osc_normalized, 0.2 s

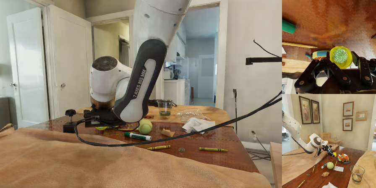R 735 90 47, 57 -39 -72, 60 80 4, 59. Camera 187 530 250, 59 -80 -11, -80 -59 -2

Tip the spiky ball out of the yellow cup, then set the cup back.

[0.007, -0.002, -0.030, -0.082, -0.072, 0.032, 0.57]
